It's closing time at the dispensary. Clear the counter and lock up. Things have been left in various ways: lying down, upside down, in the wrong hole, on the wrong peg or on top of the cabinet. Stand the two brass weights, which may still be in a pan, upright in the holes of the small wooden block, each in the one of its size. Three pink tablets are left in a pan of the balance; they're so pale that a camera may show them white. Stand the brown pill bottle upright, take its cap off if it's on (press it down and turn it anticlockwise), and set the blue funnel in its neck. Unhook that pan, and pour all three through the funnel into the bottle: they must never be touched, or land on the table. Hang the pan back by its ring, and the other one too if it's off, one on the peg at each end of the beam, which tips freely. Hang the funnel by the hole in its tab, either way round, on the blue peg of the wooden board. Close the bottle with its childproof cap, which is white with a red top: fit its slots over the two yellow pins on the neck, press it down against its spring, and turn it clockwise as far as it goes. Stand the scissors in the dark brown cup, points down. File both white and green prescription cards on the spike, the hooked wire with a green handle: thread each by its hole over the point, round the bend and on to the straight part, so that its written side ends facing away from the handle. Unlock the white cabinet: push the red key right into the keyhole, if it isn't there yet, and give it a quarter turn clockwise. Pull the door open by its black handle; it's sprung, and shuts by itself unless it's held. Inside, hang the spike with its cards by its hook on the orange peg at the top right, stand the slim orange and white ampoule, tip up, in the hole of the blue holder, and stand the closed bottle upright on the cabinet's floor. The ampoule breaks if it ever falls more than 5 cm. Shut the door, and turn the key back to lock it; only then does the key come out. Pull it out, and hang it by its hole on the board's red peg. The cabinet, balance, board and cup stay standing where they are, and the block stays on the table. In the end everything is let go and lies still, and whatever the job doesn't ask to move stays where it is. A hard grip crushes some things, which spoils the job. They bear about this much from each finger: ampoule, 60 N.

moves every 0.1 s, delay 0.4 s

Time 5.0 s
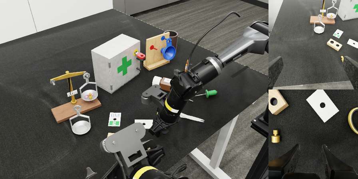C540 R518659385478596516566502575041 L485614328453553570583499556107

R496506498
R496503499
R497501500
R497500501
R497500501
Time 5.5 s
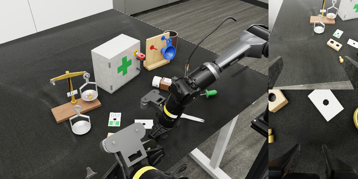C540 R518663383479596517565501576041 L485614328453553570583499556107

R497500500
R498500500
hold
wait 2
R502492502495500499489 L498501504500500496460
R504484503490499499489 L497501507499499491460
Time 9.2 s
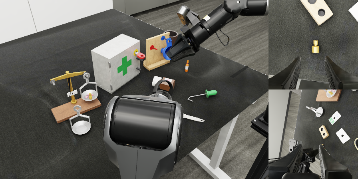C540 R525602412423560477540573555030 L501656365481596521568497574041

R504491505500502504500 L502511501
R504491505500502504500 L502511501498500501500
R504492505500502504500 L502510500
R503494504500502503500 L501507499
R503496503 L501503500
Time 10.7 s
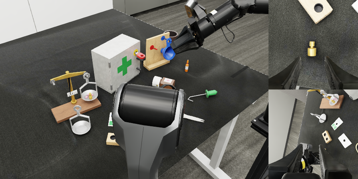C540 R527596415418553480537576554030 L502663366480596519568500574041

L496507501
L494513501
L493515501501500499500
L493515500
L494513500
L495511500499499500500
L495510500
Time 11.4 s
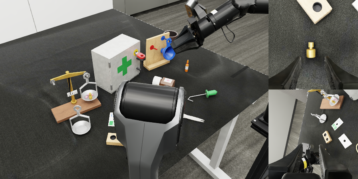C540 R527596415417553481536576554030 L502665367480596520569499573041

L495509500
L495508500
L498505500
L500503499500500500500
hold
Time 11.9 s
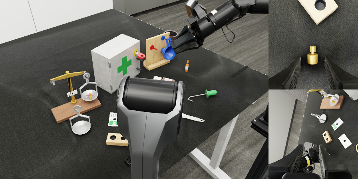C540 R527596415417553481536576554030 L501671367480596519569499573041

hold
hold
L499501498
L499501499
hold
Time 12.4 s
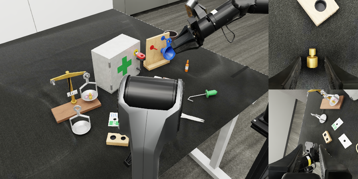C540 R527596415417553481536576554030 L500671368480596520569499573041

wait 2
L501501499499500500469
L501501499500500500469
L501498500500500500483
L500498499500500500494
L500498499500500500493
L500498499500499500493
hold
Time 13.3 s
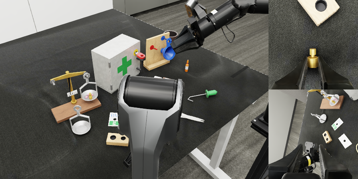C540 R527596415417553481536576554030 L500671367480596520569499573017

L500498499500500500504
hold
L500498499500500500490
L500499500
L500499501500499500504
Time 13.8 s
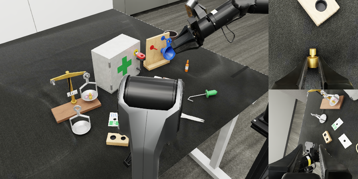C540 R527596415417553481536576554030 L500671368480596520569499573017

hold
L500499501500500500490
L501483501
L501467501500500500504
L507451505502502497500
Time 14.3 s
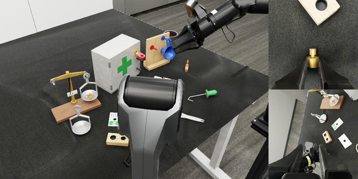C540 R527596415417553481536576554030 L500671367480596520569499573018

L513443509504504494490
L518441517509508491490
L521442523512511490504
L522444529516513490500
L523445533518514491490
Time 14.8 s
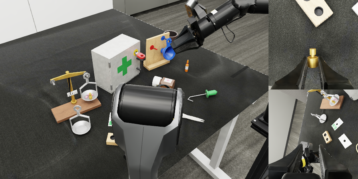C540 R527596415417553481536576554030 L502659368484596522569495572018

L521447533519514492490
L520448534519514493504
L519446536521514495500
L517443538522514496490
L515442540523514497490
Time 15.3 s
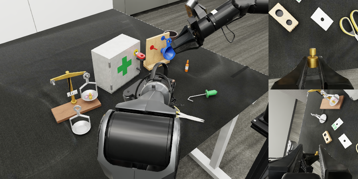C540 R527596415417553481536576554030 L511640376500592538578476558018

L514441541524514498504
L513444543524513500500
L511446545523513501490
L507462538517510502490
L503476529511506502504
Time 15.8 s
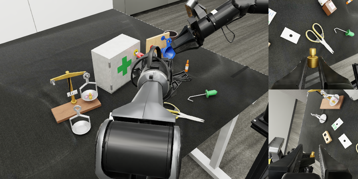C540 R527596415417553481536576554030 L519618391519578560585457529017

L500487521507503502500
L499490517506502501490
L498490516505501501490
L498490516505501501504
L498489516505501501500
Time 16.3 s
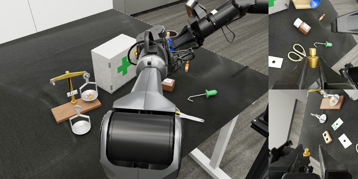C540 R527596415417553481536576554030 L523606402527566570588454509017

L498490514505501501490
L498491511505500500490
L497492509504499500504
L497493508503499500500
L496494507503498500490
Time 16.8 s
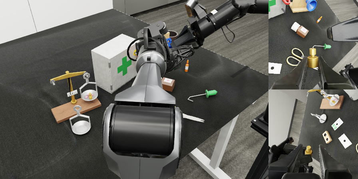C540 R527596415417553481536576554030 L524605406529564571589455503017

L496494507503498500490
L497494506502499500504
L498496504
L499498502501500500490
hold
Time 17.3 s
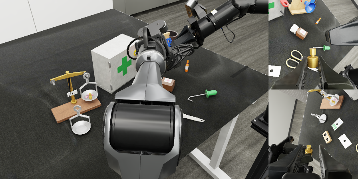C540 R527596415417553481536576554030 L524604407529562573589455503018

L500501499500500500504
hold
L500501499500500500490
R493503496
R487505492500502499500 L500501499499500500504
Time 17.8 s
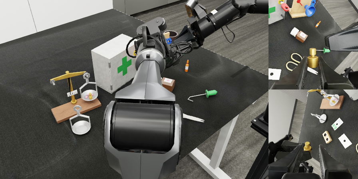C540 R527596415417553481536576554030 L523602409529561574589455502018

R487505493
R485505494 L500501499500500500490
R485502495502500501500
R487500495 L500501499499500500504
R488501496
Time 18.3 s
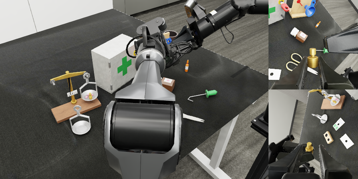C540 R526596414417553481537577552030 L523603409529561574589455502018

R488503497 L500499500500500500490
R488504497
R489504497 L500499500500500500504
R495502498
R500499499500500501500 L501499500500500500490
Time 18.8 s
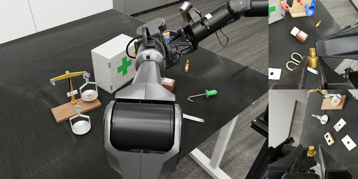C540 R522598412417553482537577552030 L523603409529561574589455503018

R500499499
L500499500500500500504
hold
L500499500500500501490
hold
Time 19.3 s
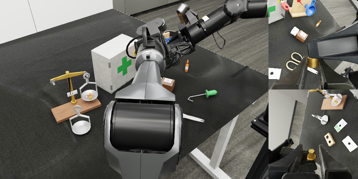C540 R520599412417553482537577552030 L523603409529561574589455503018

L500500500500500500504
R500500499500499500476
R500500499500499500476 L500500500500500500490
R500500499500500500489
L501500500500500499504
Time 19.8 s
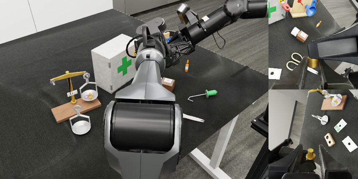C540 R520599412417552483537577552030 L523603409528561574590456503018

hold
L500501500500500500490
hold
L501501500500500500504
hold
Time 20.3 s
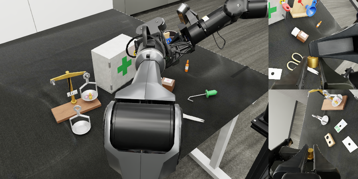C540 R520599412416552482537577552010 L523603409528561574590456503018

L500500500500500500490
L500500500500500500515
L500501500500500500516
L500501500500500500511
hold
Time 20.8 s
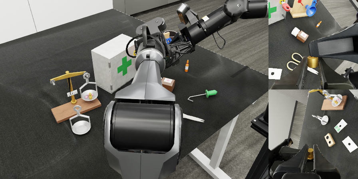C540 R520599412416552482537577552010 L523603409528561574589455503018

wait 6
L497494487499501500500
R500500502 L495487473498502501500
L496488474
L491485472
R500499501500500500500 L485483470498500502500
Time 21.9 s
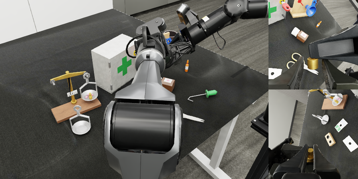C540 R520599411417552482537577552010 L523603408528561574589455503031

L487487476498500503500
R492499499503498502500 L480492478499498505500
R485499497506496503500 L470497479499497507500
R480499496508495504500 L464498477500496507500
R473502493509494505500 L462505479499495508500
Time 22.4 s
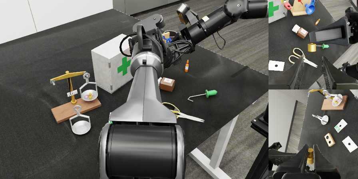C540 R520599412417552482537577553010 L520595397529562573590456502031

R469505490511493505500 L461511482498494508500
R466507488512492505500 L461515484497494508500
R466511487513492505500 L460517485497494508500
R466513486513492504500 L461519485497494508500
R466515486514492504500 L462519485497493508500
